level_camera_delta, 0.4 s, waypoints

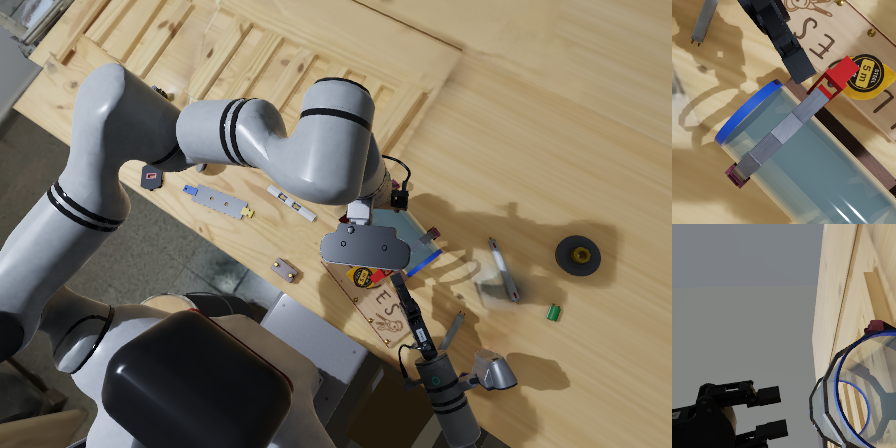R 46 623 23, -37 0 93, 0 100 0, 12. L 23 562 145, 15 98 8, -98 14 14, 40. Camera 763, -10 97 20, 99 10 0

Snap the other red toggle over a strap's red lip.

R494500516500500500499 L500500500500500500499
